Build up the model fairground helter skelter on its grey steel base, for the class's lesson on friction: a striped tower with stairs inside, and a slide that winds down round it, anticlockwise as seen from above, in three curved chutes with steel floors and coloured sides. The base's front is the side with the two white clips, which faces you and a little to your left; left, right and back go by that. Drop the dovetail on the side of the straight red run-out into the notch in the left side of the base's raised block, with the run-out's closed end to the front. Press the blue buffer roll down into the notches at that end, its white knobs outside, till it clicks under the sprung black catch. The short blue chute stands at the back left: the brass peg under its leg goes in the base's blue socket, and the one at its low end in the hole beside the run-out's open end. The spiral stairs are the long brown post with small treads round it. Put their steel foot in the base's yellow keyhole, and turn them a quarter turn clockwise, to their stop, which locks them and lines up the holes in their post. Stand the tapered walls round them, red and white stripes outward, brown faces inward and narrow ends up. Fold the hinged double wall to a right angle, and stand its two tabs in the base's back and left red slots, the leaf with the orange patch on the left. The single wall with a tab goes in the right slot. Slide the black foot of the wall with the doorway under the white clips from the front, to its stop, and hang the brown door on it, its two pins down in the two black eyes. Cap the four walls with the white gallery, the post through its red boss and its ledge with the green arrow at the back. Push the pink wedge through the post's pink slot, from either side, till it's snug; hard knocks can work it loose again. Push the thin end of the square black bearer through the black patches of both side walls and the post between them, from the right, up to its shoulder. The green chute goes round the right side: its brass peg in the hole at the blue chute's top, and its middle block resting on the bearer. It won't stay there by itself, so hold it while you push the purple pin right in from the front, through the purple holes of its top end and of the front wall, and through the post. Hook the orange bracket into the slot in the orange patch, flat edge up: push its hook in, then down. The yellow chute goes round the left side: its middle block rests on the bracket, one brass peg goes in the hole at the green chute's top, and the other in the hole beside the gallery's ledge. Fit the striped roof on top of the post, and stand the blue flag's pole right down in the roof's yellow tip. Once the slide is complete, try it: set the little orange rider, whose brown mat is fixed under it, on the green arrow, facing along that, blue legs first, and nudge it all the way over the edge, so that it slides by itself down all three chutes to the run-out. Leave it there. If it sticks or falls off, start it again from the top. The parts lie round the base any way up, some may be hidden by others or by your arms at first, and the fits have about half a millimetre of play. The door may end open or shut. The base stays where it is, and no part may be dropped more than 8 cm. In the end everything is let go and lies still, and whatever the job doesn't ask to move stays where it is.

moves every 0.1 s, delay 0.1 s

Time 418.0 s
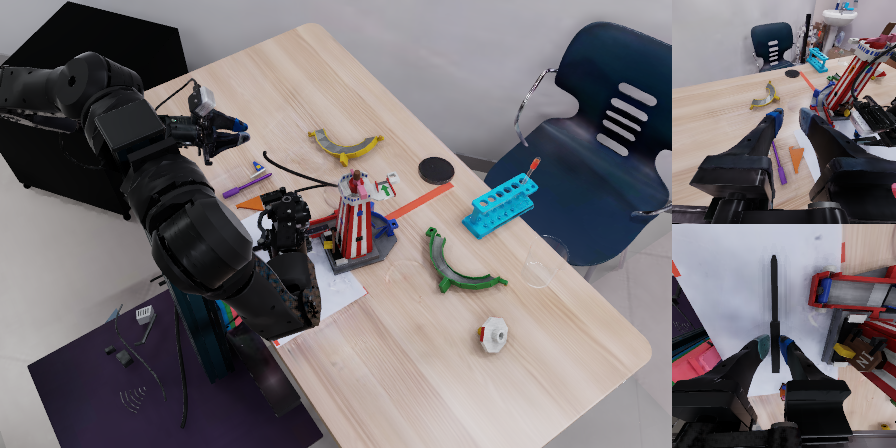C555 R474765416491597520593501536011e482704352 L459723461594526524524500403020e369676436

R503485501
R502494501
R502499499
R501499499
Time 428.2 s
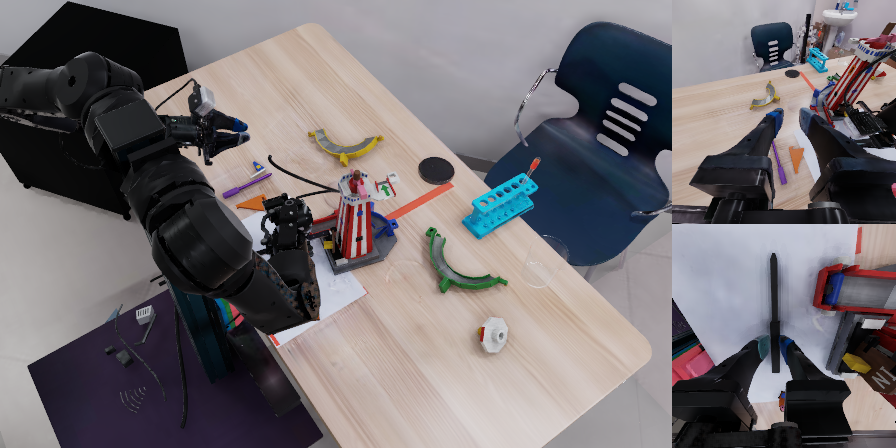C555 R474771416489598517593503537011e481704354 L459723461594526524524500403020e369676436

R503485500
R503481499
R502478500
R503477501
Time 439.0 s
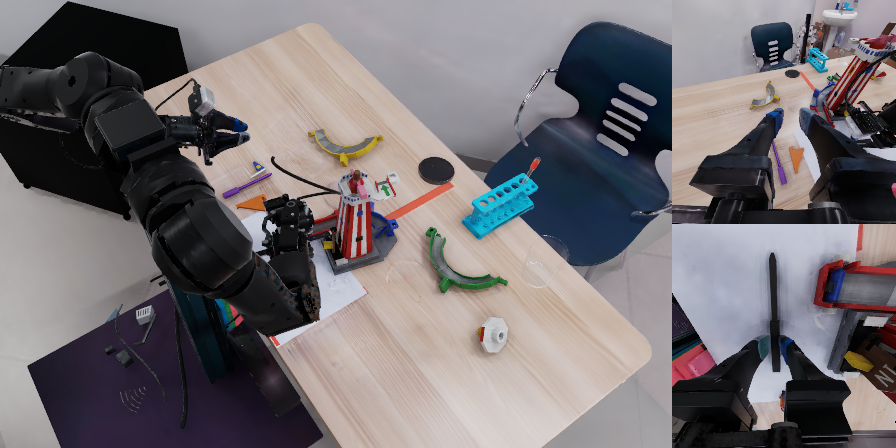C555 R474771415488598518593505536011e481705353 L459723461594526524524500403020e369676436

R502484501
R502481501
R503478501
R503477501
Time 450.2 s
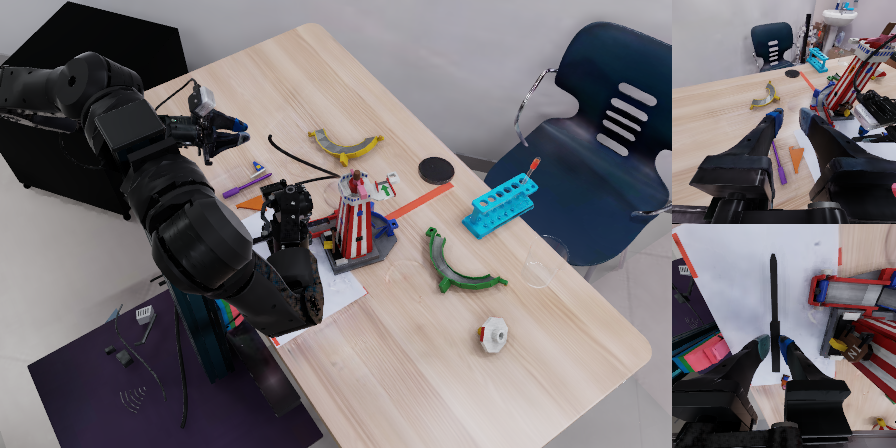C555 R474761416488598517593505537011e483704353 L459723461594526524524500403020e369676436

R503498500
R503499500
R503499500
hold
hold
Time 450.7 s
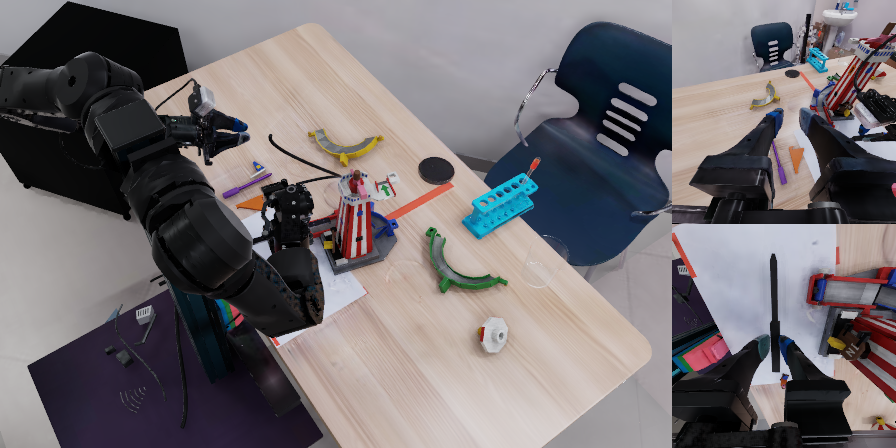C555 R475761416489598517593505536011e483704353 L459723461594526524524500403020e369676436

hold
hold
R499507499
R499513498501501501490
R498515497
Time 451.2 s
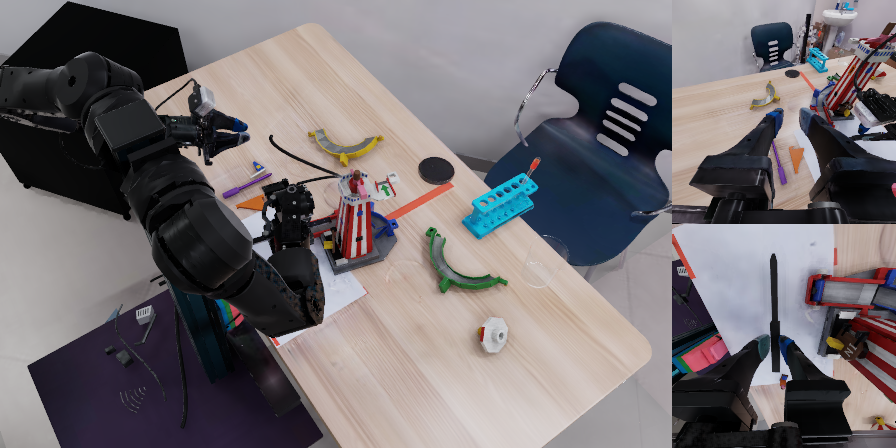C555 R475761416489598518593504536011e483704353 L459723461594526524524500403020e369676436

R498511496
R497510498500499501490
R497510499
R497510499
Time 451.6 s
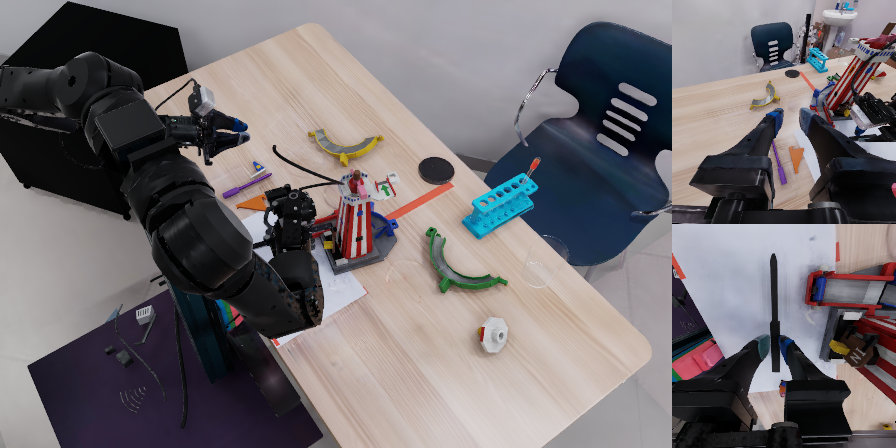C555 R475765416488597519594504535011e482704352 L459723461594526524524500403020e369676436

R497508499
R496508500
R495509501
R495508500
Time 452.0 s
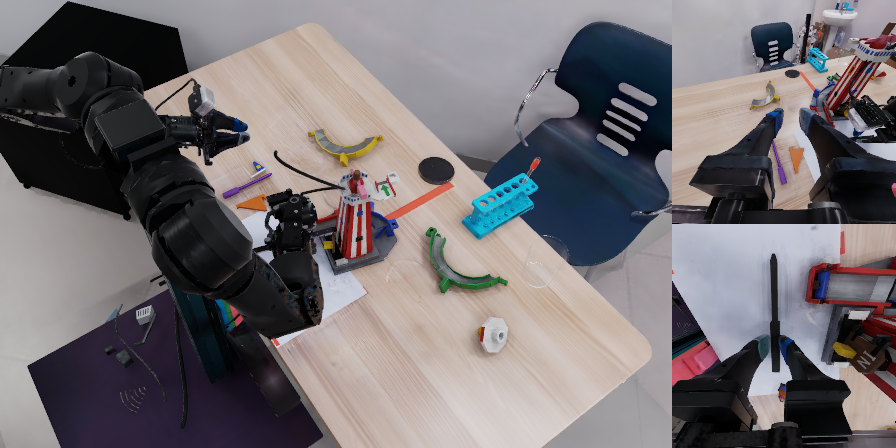C555 R476768416489598519594504535011e482704352 L459723461594526524524500403020e369676436

R496504499
R496502500
R496501500
R496501500
R496502500
R497501501
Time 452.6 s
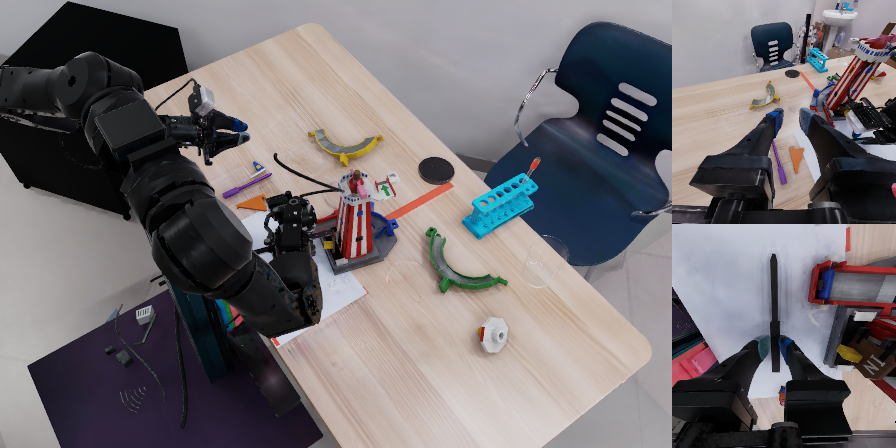C555 R475769415488598518594505535011e482704353 L459723461594526524524500403020e369676436

hold
hold
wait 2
R499502500
R498504500
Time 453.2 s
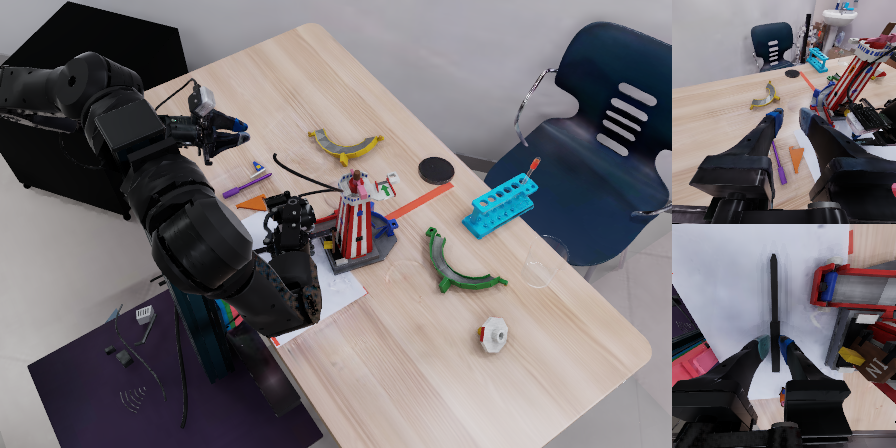C555 R475769416488598519593505535011e482704353 L459723461594526524524500403020e369676436

R499505500
R499505500
R500504500
R500503500
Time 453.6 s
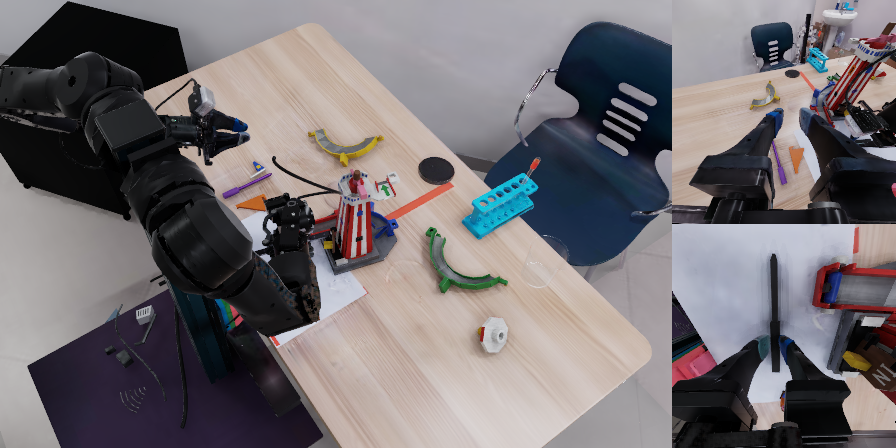C555 R474771416488598519593505535011e481705353 L459723461594526524524500403020e369676436

R500502500
R500502500
R500502500
R500500500
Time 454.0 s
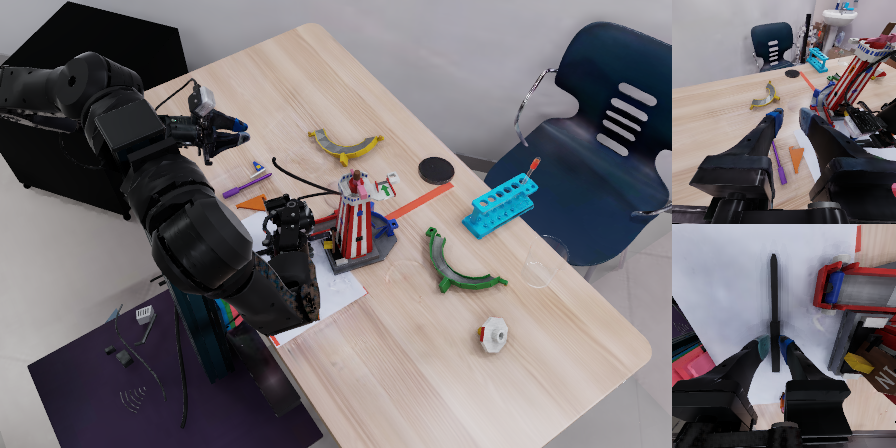C555 R474772416488598519593505536011e481705354 L459723461594526524524500403020e369676436

hold
R500499499
hold
R501500499500500500514
R500500499500500500511
R500500499500500500508
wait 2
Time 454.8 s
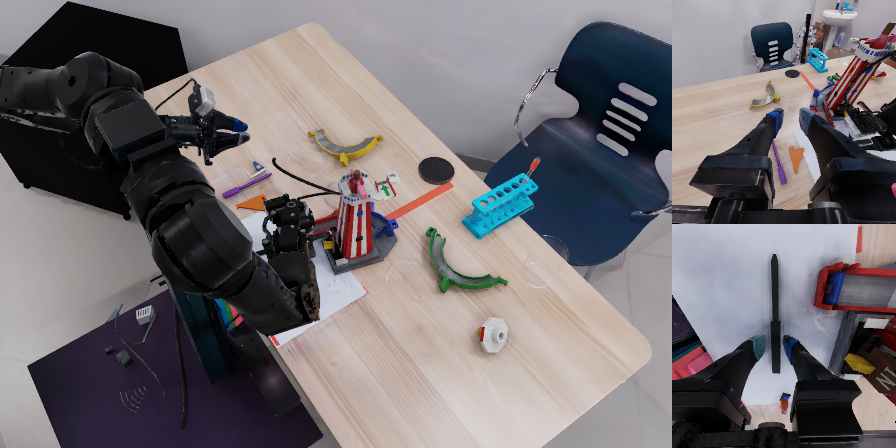C555 R474772416488597519593505536021e481705354 L459723461594526524524500403020e369676436

hold
R502498499
R503496498499501500500
R504493498
R503490499
R504486498
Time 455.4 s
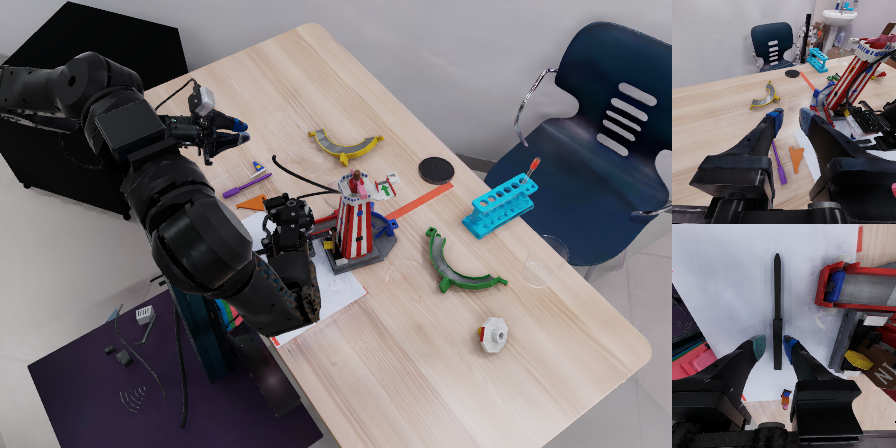C555 R474770415487598518593506536021e481705353 L459723461594526524524500403020e369676436

R505483497
R505484498
R504487499
R503493500
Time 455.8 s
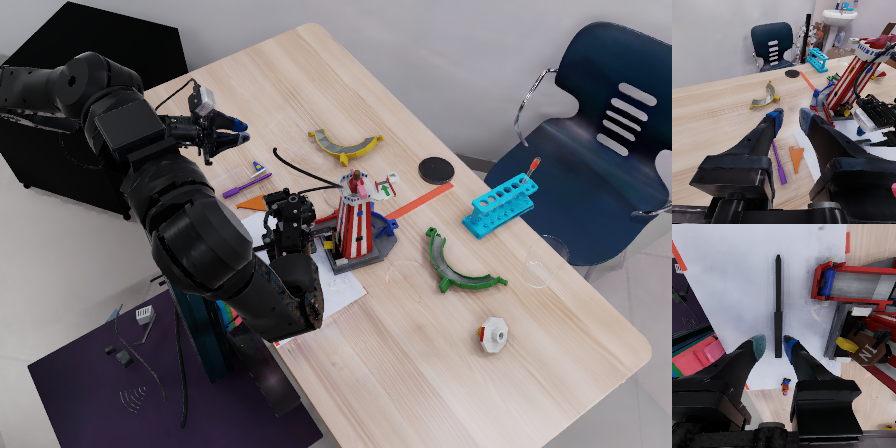C555 R475765414487598518593506536021e483704351 L459723461594526524524500403020e369676436

R503497500
R503499500
R503499500
R503499500
R503500500
R502500500
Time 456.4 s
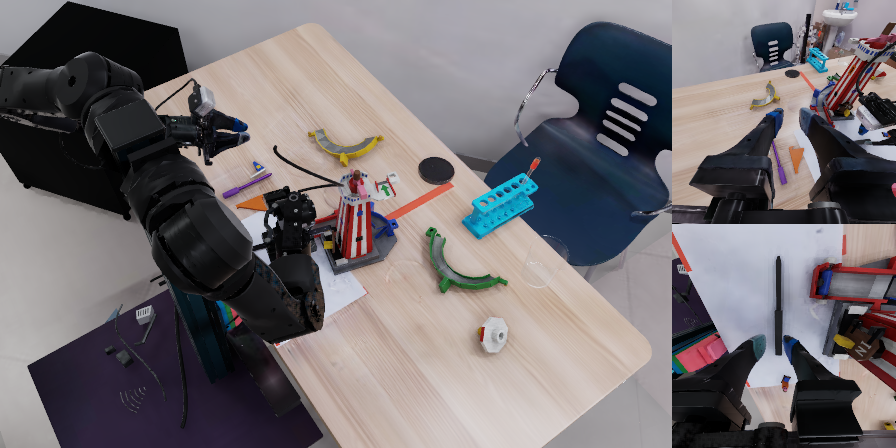C555 R475763414487598518593506536021e483704350 L459723461594526524524500403020e369676436

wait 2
R501497499504500501500
R501493498507500503500
R502493497513501506500
R500495497517500508500
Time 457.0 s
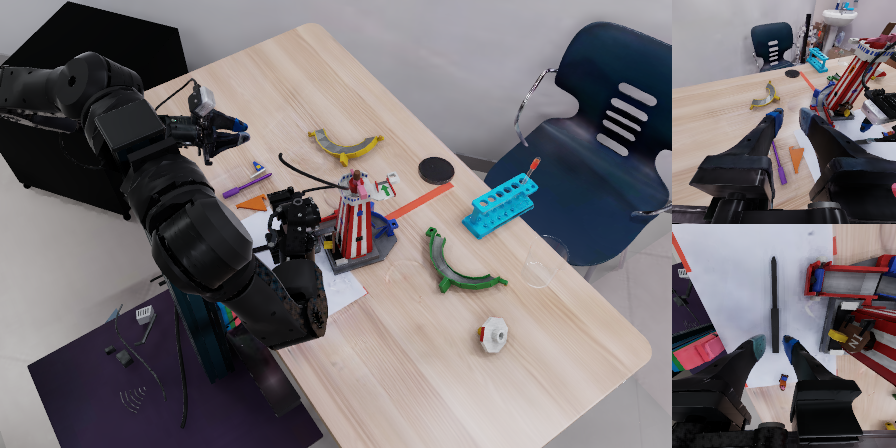C555 R476762413485596525593505535021e484703346 L459723461594526524524500403020e369676436

R502499494517500507500
R502500495517500507500
R501502495517501507512
R502505494517501507512
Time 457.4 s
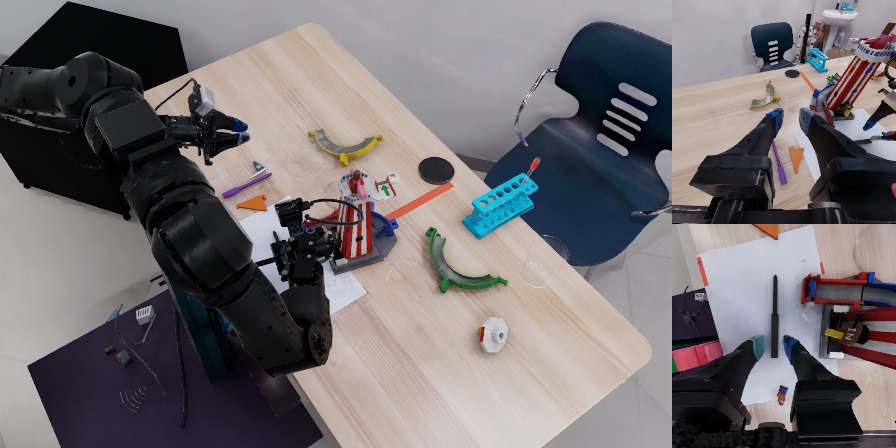C555 R477760413476584549593505536023e485701336 L459723461594526524524500403020e369676436

R501511492516501507508
R501513492515502506500
R499511493509501504500
R498510494506500503500e504497500
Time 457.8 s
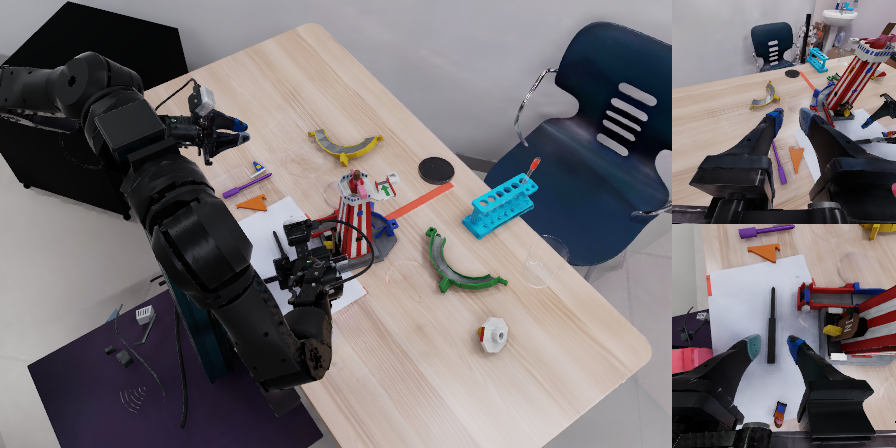C555 R479762412472568567594504535033e484700330 L459723461594526524524500403020e369676436

R496508497507500503500e505498502
R498509496506500502500
R498508497506500502500
R497507498506500502500
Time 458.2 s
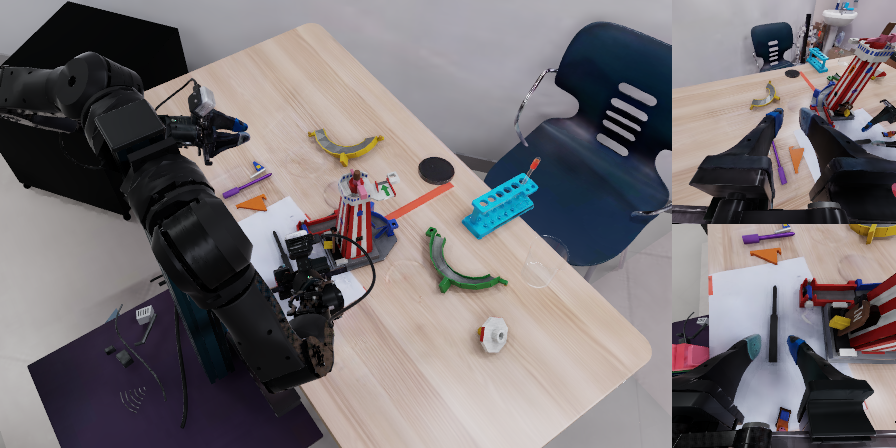C555 R478765410470560574594504535033e484699331 L459723461594526524524500403020e369676436

R495506499505499502500
R494506499504499501500
R495504500
R496502500
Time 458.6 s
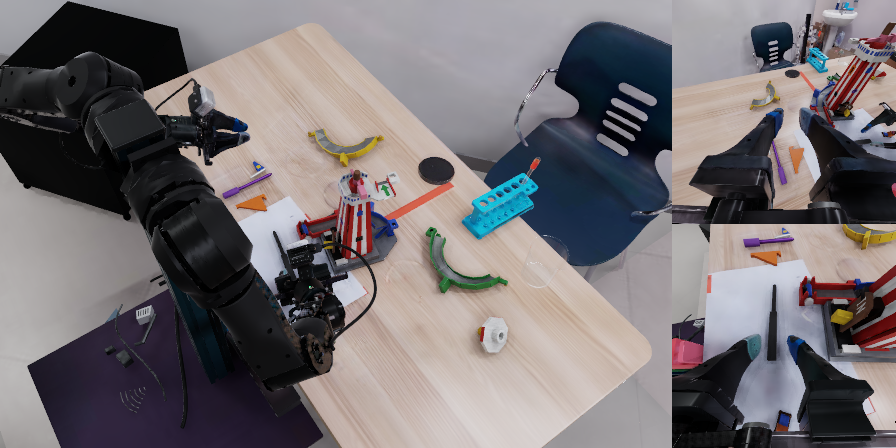C555 R478767409470555577594502535033e484700332 L459723461594526524524500403020e369676436

R496500501
R496500501
R496500501
R496500501
R496500500
R498500500
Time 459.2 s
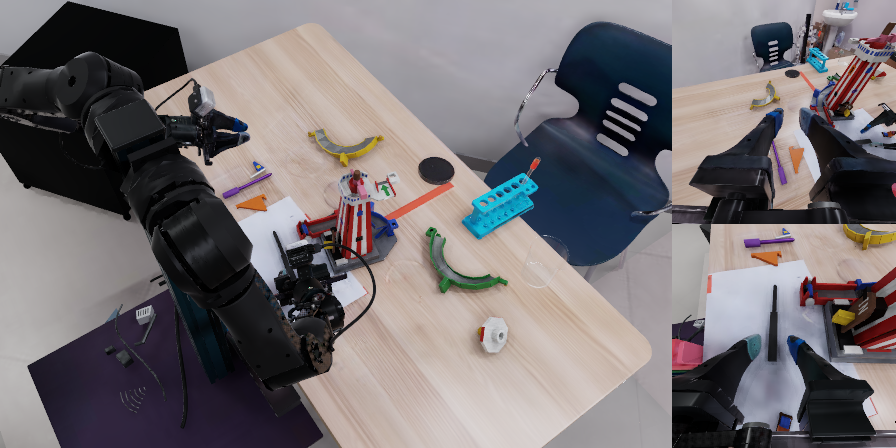C555 R478767410469555578594503535033e484700332 L459723461594526524524500403020e369676436

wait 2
R497504503
R495507507
R494507509
R496507509
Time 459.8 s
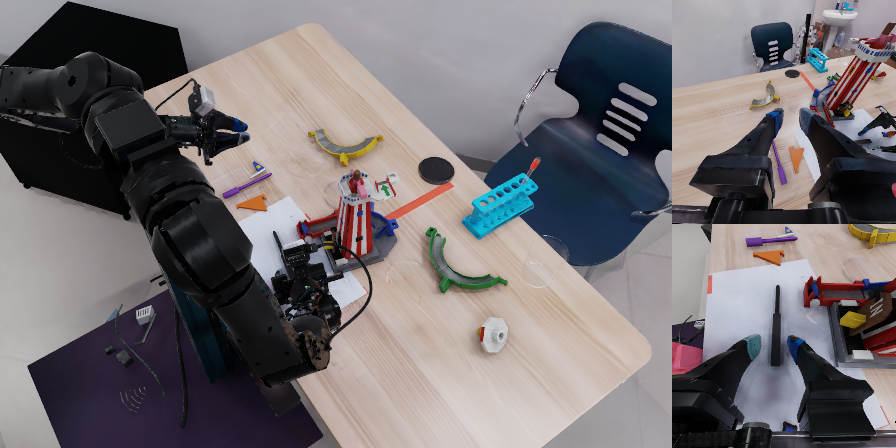C555 R476769411468555577593503536033e483701334 L459723461594526524524500403020e369676436

R499506508
R500504507
R501503506
R500502504
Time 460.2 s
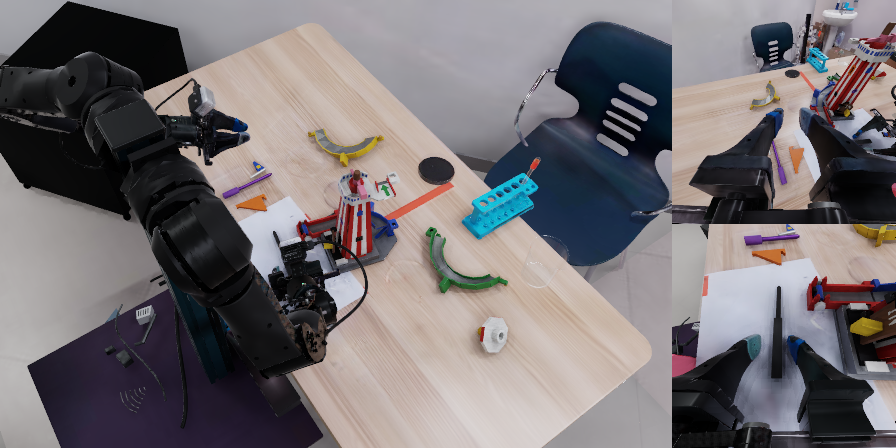C555 R474771414468555577593504536033e482703337 L459723461594526524524500403020e369676436

R501502503
R501501503
R501501502500500499466
R502500502500500499466
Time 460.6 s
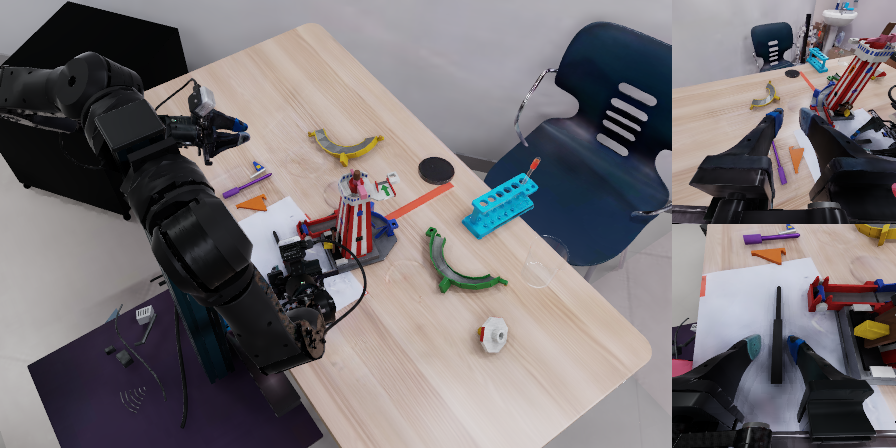C555 R474772415468555577593503536027e481703339 L459723461594526524524500403020e369676436

R502500500500500499480
R502500500500500499489
R502500500500500500489
R502500500500500500489
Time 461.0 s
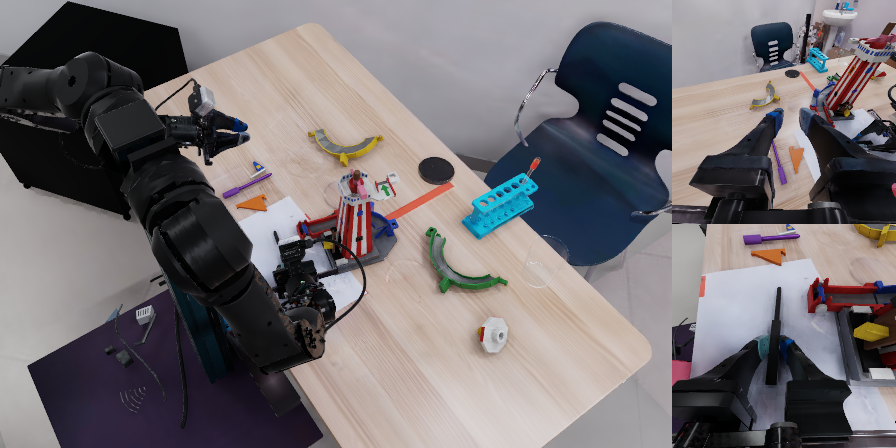C555 R474772415469555578593503536012e481703339 L459723461594526524524500403020e369676436

R502498499
R500496498
R500493499
R501491499
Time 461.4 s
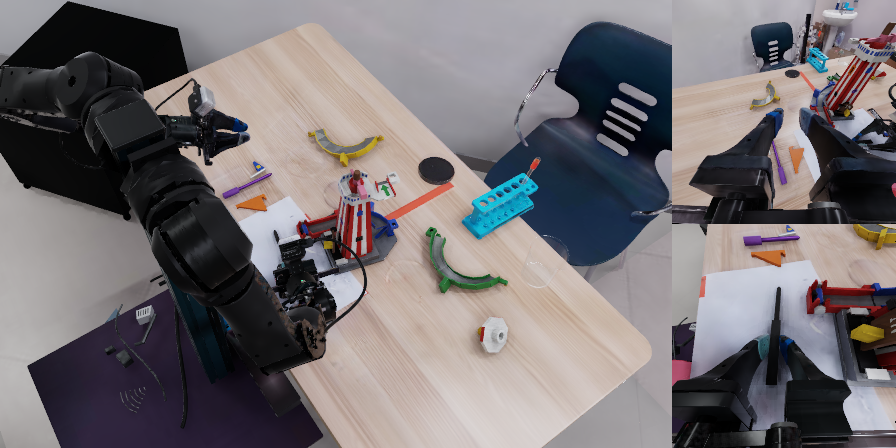C555 R474771415468555577593502536012e482703339 L459723461594526524524500403020e369676436

R500487499
R500484499
R500488499
R500494500
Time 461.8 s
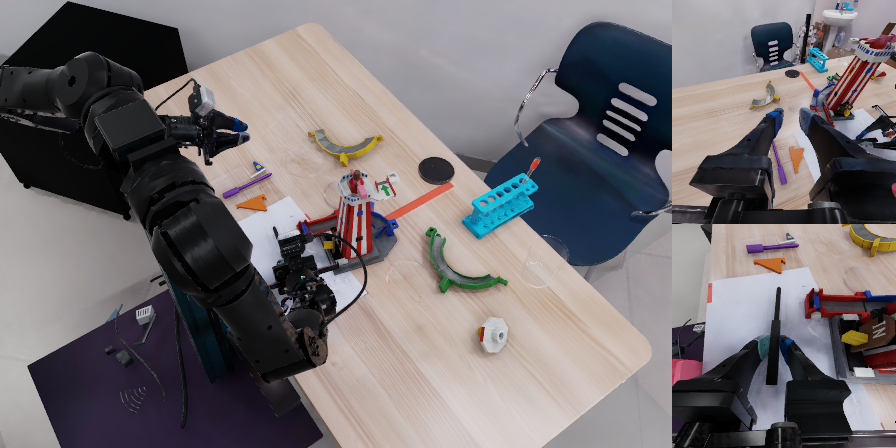C555 R474766415469555577593502536011e483702335 L459723461594526524524500403020e369676436

hold
hold
hold
R510500492
R520500485499501500490
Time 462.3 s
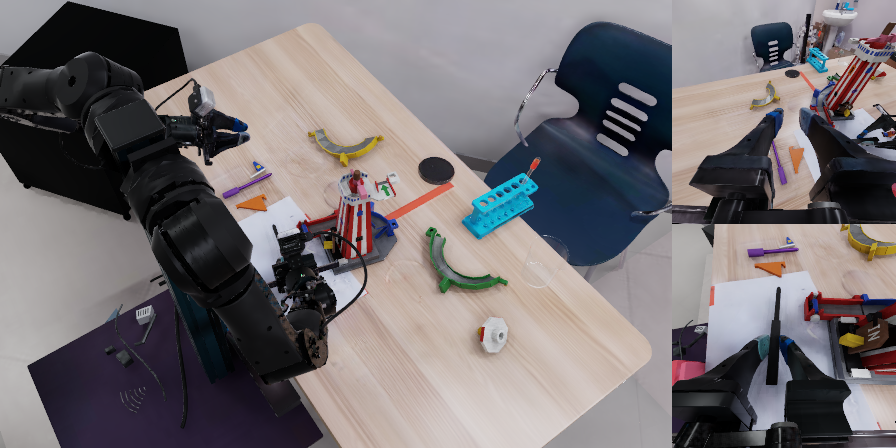C555 R474766415468555577593503537011e483701334 L459723461594526524524500403020e369676436

R528497478498502498490
R531493476499503497490
R529490476500502497490
R527480472500502495490
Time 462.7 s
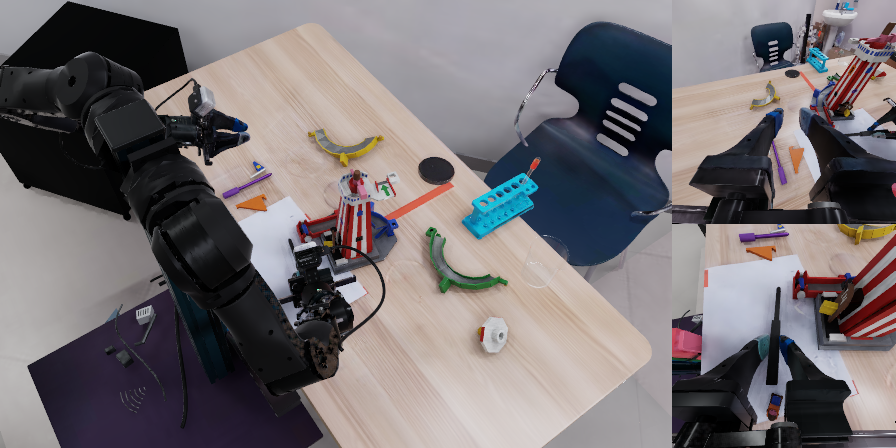C555 R483765405471558576594502534011e486697328 L459723461594526524524500403020e369676436

R527471466499502493490
R529474471499501494490
R527482479500500497490
R526486486
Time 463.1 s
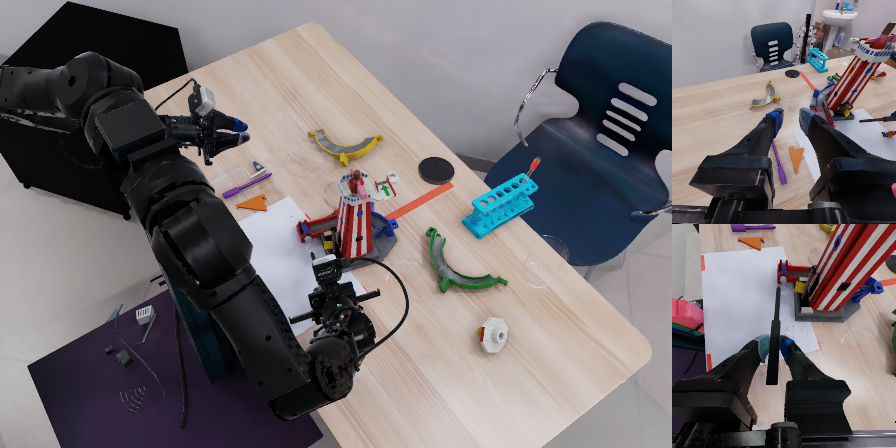C555 R494757393477561576594496533011e489688319 L459723461594526524524500403020e369676436

R533495494502500500490
R538507498501500503490
R539511502502500504490e518508532
R524507502e514503523
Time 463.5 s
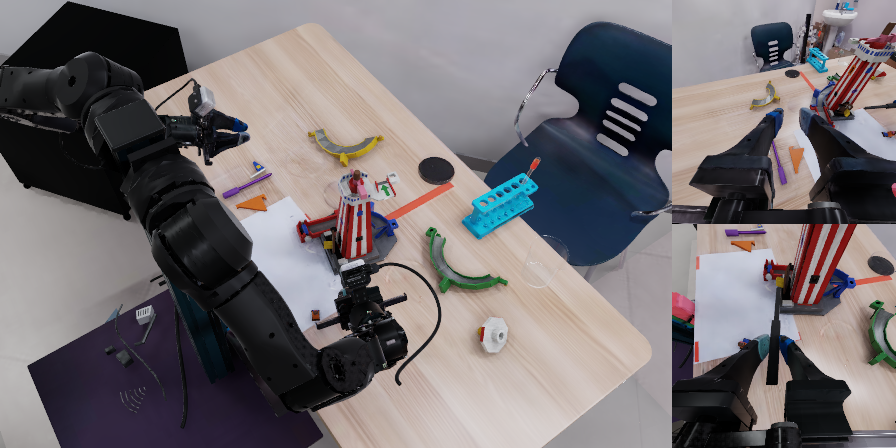C555 R506755391474557578594498533011e493688322 L459723461594526524524500403020e369676436

R522506501500500502490
R520502504502499504490
R522503504502499503490
R517502502
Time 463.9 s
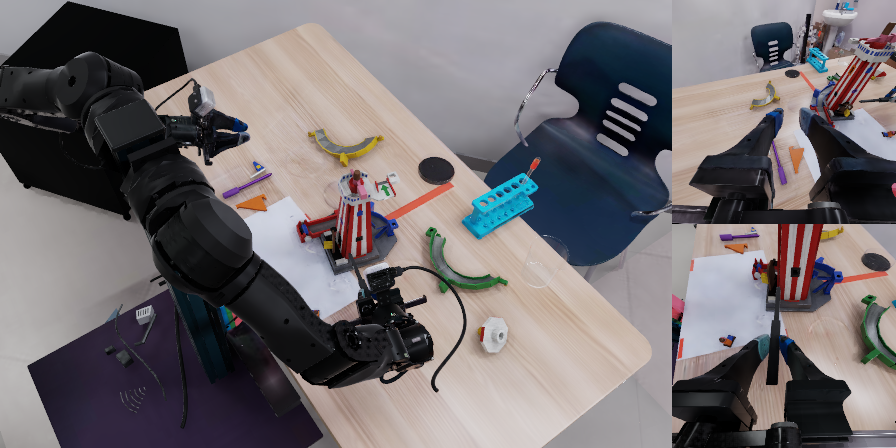C555 R514757392470554579594501535011e497689332 L459723461594526524524500403020e369676436

R512496503501500500490
R509489505502499501490
R506490508
R503496508
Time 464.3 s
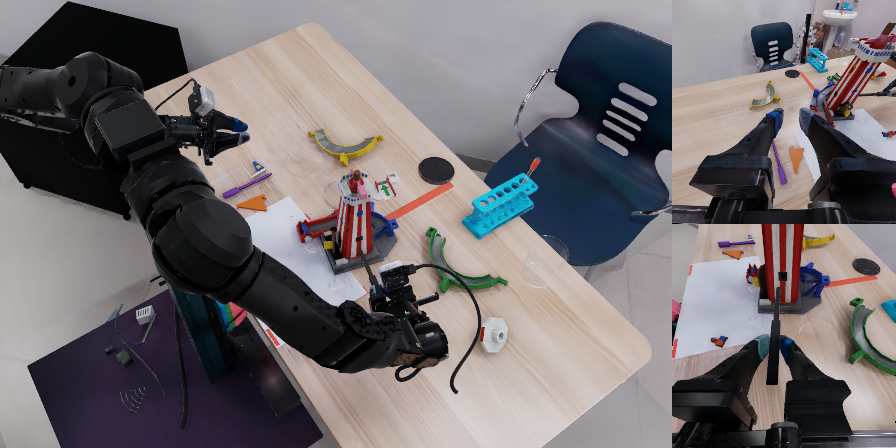C555 R519755393469552580594501535011e500689338 L459723461594526524524500403020e369676436

R499499509
R499500507
R500499504
R499499502
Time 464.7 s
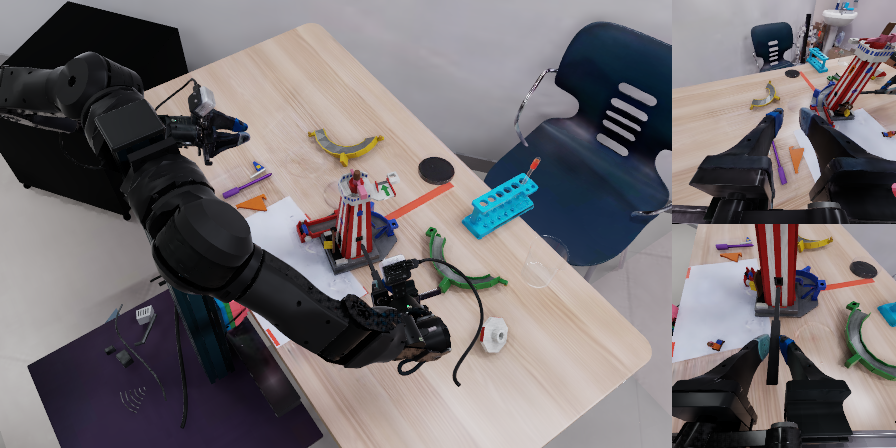C555 R519754395469552580594502535011e501688339 L459723461594526524524500403020e369676436

hold
hold
hold
hold
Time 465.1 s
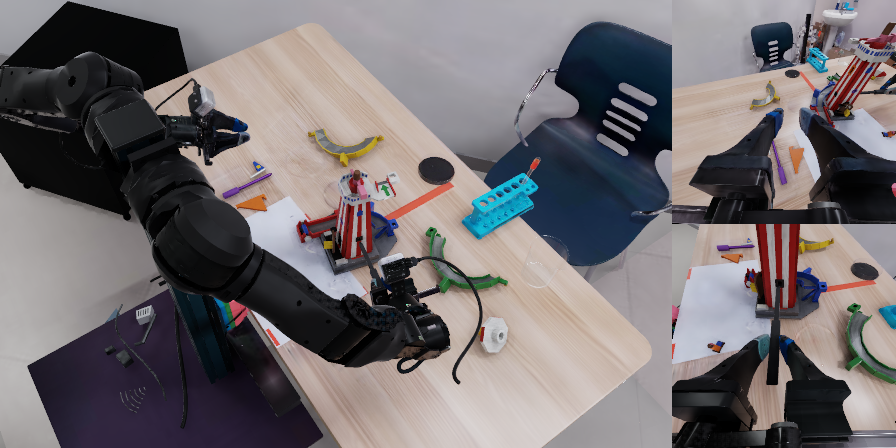C555 R519754396469552580593502536011e501688339 L459723461594526524524500403020e369676436

R500500502
R500500503
R500500503
R499500504
R498499505
R498499505
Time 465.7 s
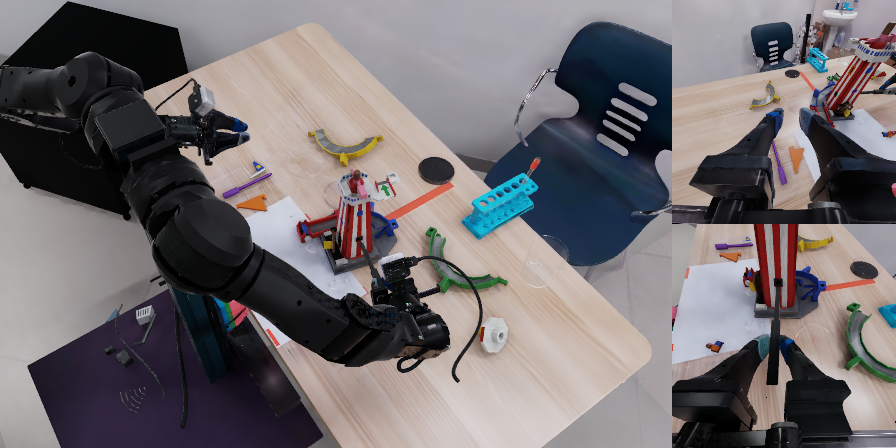C555 R519754396469553579593502535011e501688339 L459723461594526524524500403020e369676436

R498499504
R499500503
R499499504
R499499504
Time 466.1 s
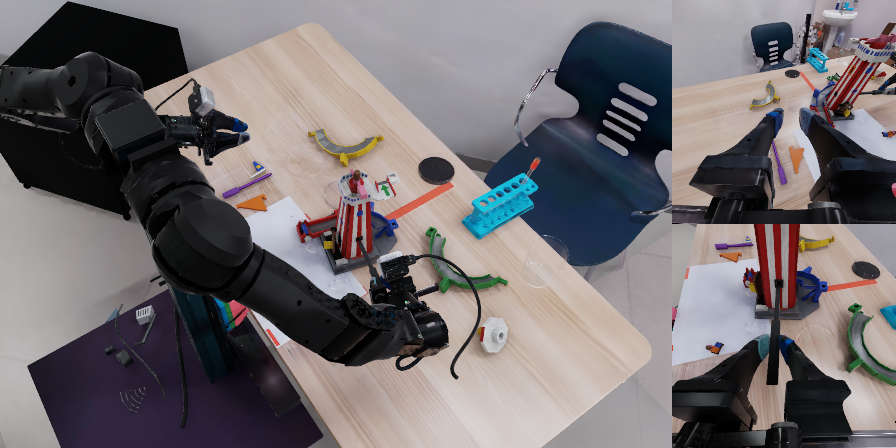C555 R519755397469553579593502536011e501688339 L459723461594526524524500403020e369676436

R498498506
R497499509
R497498508
R497498510
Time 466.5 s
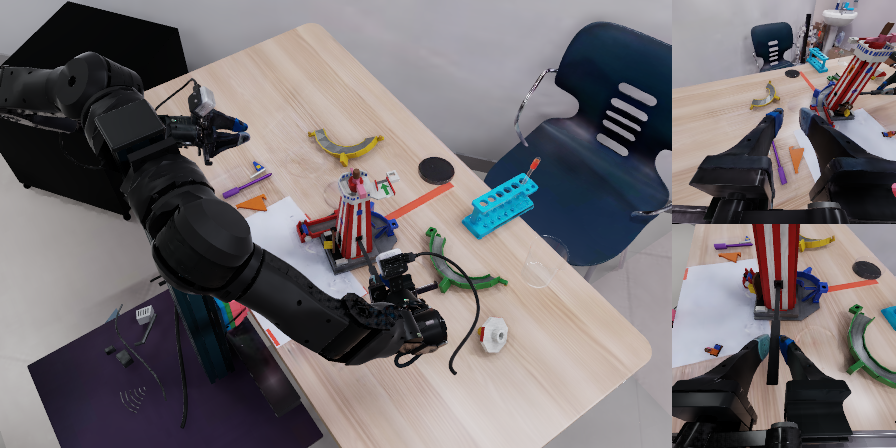C555 R518755398469553579594502535011e501688339 L459723461594526524524500403020e369676436

R500500500500500500490
hold
hold
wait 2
R500499499
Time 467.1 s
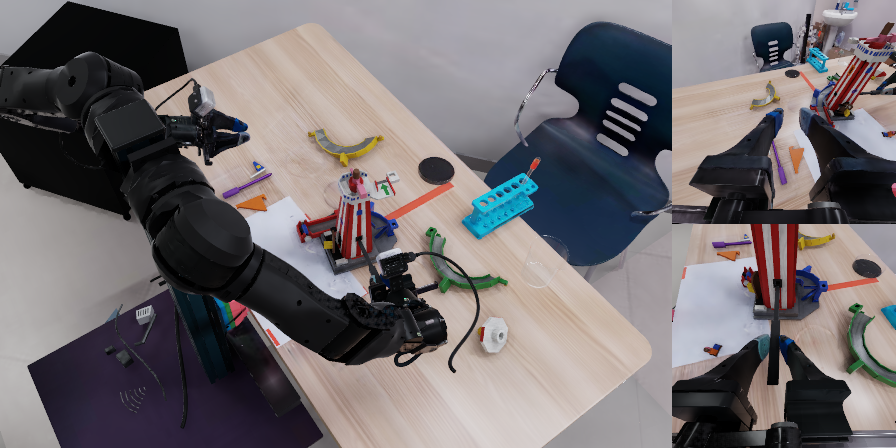C555 R519755398469554578594502535011e501688339 L459723461594526524524500403020e369676436

R500498497502501500490
R501497496
R501497497
R500499498
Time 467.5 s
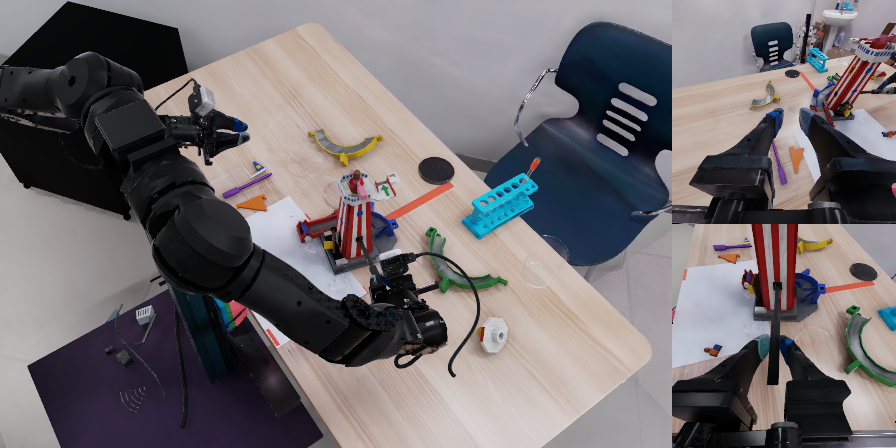C555 R519754398470553580594501535011e501688339 L459723461594526524524500403020e369676436

Re496503496
Re496504497
R500501498
R499502498
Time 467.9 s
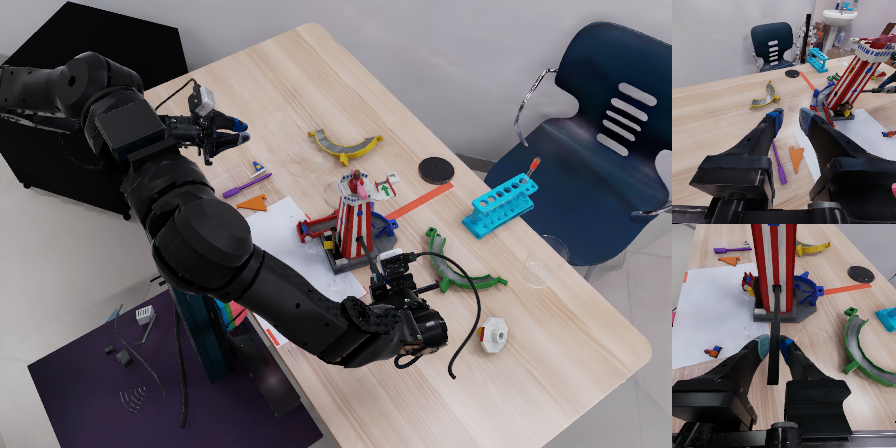C555 R519753398470552580594501535011e501688338 L459723461594526524524500403020e369676436

R500502498
hold
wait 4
R499501501501500499490
R498502502
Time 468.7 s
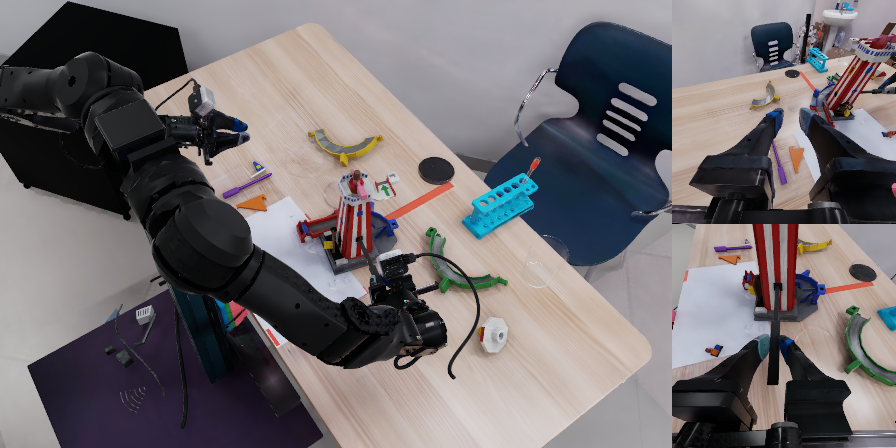C555 R519754398470552580594501535011e501688338 L459723461594526524524500403020e369676436

R497501503
R498500504
R498499505e496504498
R499499504e496504499
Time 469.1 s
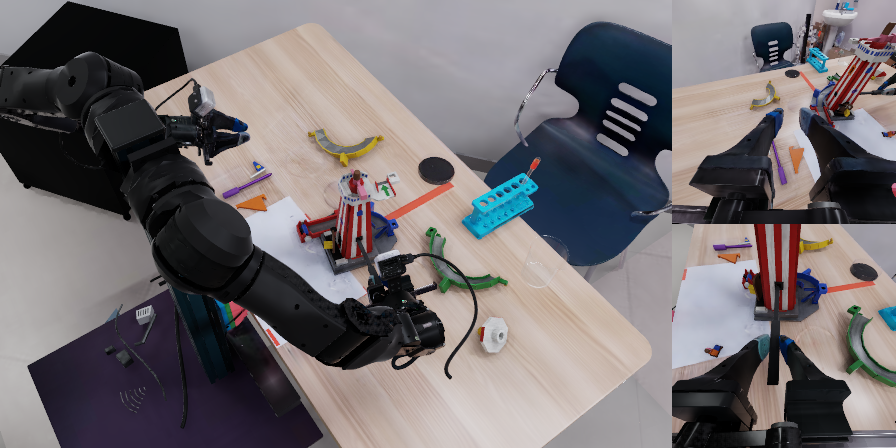C555 R518754398471553580594500535011e500689338 L459723461594526524524500403020e369676436

R498499507
R496499509
R496499509
R495500508
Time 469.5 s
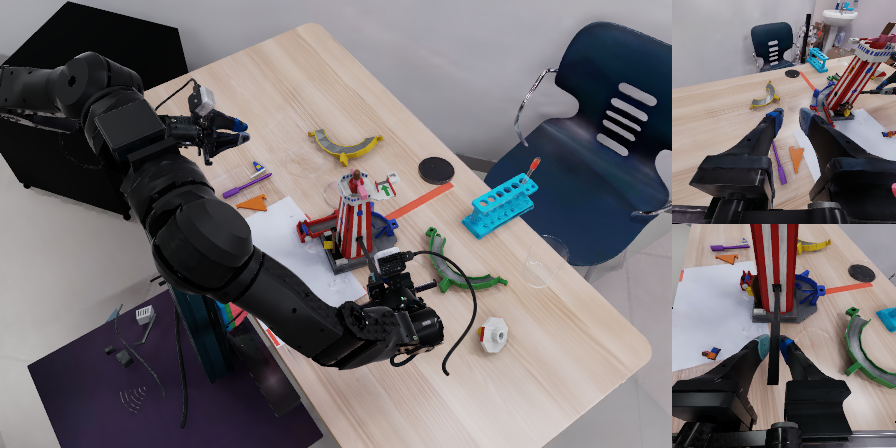C555 R518754399471552580594500534011e500690338 L459723461594526524524500403020e369676436

R496500509
R496500509
R498500507
R498499506
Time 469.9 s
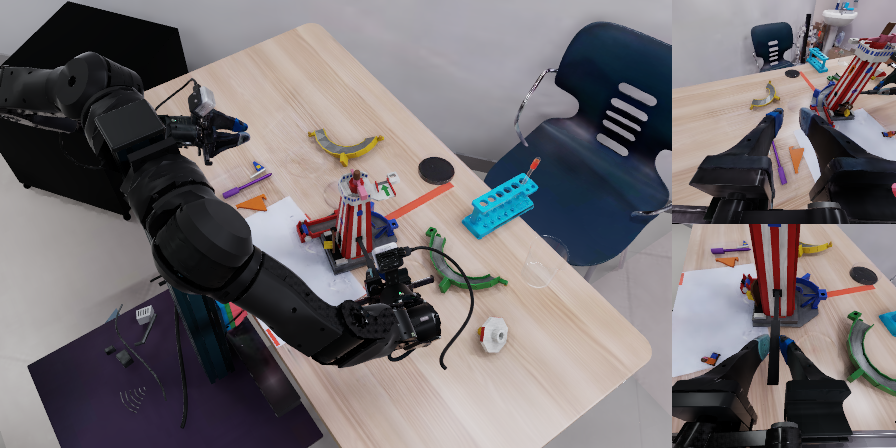C555 R517754402471552580594500534011e500690338 L459723461594526524524500403020e369676436

R498500505
R498500504
R499500504
R499500505
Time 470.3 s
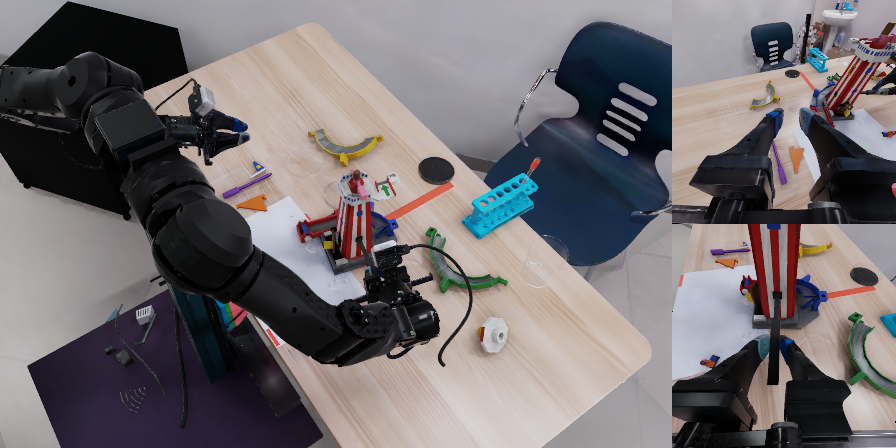C555 R517754403471552580594501534011e500690339 L459723461594526524524500403020e369676436

R498500505
R498500504
R498500506
R497499508
